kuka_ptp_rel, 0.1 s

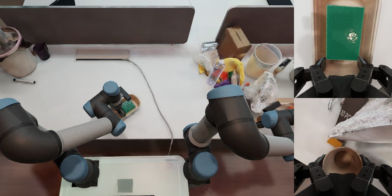R joints -263 -87 125 -122 -75 -112, 247 -685 79, 25 13 -96, 48 -88 0, 65. L joints -227 -91 138 -136 -90 2, 343 133 48, -1 0 -100, -75 -66 0, 64. Camera -135 -28 1206, 44 -1 -90, -3 -100 0

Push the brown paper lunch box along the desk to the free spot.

R: GRIP(65.0)
L: PTP_REL {A1 0.59, A2 -0.43, A3 0.39, A4 0.04, A5 0.00, A6 0.59}
